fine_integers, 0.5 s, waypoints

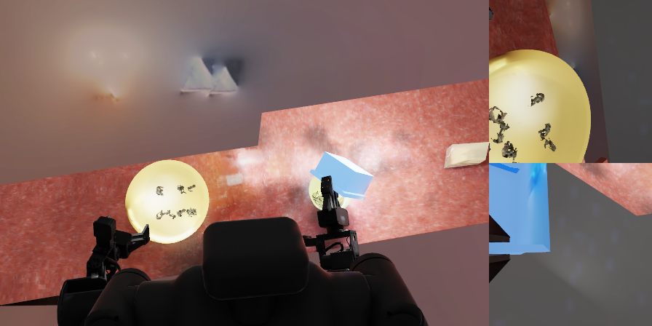R 307 -228 209, 100 3 2, -4 59 80, 12. L 248 333 116, 77 -21 -60, -25 -97 1, 107. Camera 8 9 1280, 32 -1 -95, -4 -100 -1
30719,-22843,20944,6999,14388,7588,1249,24792,33344,11570,26848,-3393,13345,10660

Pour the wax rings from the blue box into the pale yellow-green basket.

30626,-22769,20758,6843,14280,7516,0,24792,33344,11570,26848,-3393,13345,10660
